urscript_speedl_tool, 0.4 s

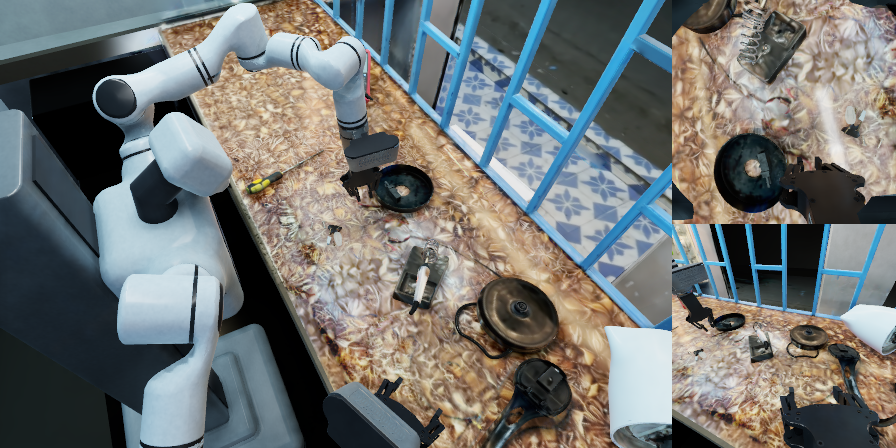R 112 616 149, 53 60 60, 76 -2 -65, 62. L 63 702 618, 16 99 -1, -96 15 -23, 24. Camera 754, 0 80 60, 100 0 0

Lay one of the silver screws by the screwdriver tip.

speedl(in_tool([0.000, 0.000, 0.000, 0.00, 0.00, 0.00]), a=5) # right
rq_move(0) # right
speedl(in_tool([0.018, 0.115, -0.013, -0.16, -0.02, 0.43]), a=5) # left
rq_move(160) # left
